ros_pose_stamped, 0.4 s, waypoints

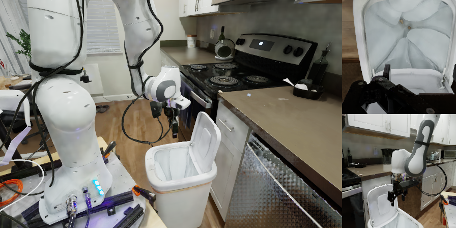R 423 66 -146, 2 -1 -100, 45 89 0, 88. Camera -22 -493 362, 54 69 -48, 79 -62 -1
pose: {position: {x: 0.4234, y: 0.0658, z: -0.1460}, orientation: {x: 0.233, y: 0.972, z: -0.004, w: 0.010}}
gripper: {position: 0.0876}

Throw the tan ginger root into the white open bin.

pose: {position: {x: 0.4198, y: 0.0669, z: -0.1483}, orientation: {x: 0.231, y: 0.973, z: -0.001, w: 0.000}}
